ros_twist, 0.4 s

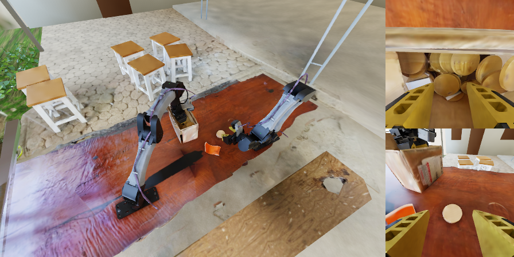R 126 -189 76, 90 30 -31, 32 -95 1, 71. L 327 25 100, -4 -15 -99, -100 -1 4, 53. Camera -278 237 806, 56 -27 -79, -44 -90 0

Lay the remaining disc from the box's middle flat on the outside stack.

right_twist: {linear: {x: 0.000, y: 0.000, z: 0.000}, angular: {x: 0.00, y: 0.00, z: 0.00}}
right_gripper: {position: 0.072}
left_twist: {linear: {x: 0.006, y: -0.001, z: -0.018}, angular: {x: 0.04, y: -0.01, z: 0.00}}
left_gripper: {position: 0.054}
